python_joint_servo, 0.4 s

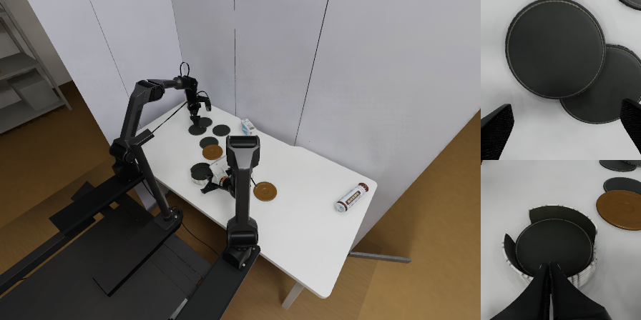R joints 35 118 -25 -41 -61 -4, 184 11 48, 13 86 -49, 99 -15 0, 0. L joints 6 130 -105 1 65 45, 461 352 51, 0 2 -100, -65 -76 -1, 99. Camera -265 -489 890, 54 39 -74, 59 -81 0
right.servo_j([0.616, 2.052, -0.433, -0.709, -1.058, -0.064])
right.gripper.move(0.000)
left.servo_j([0.100, 2.268, -1.828, 0.024, 1.139, 0.787])
left.gripper.move(0.099)

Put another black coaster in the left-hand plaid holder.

left.servo_j([0.121, 2.291, -1.878, 0.009, 1.169, 0.752])
left.gripper.move(0.100)
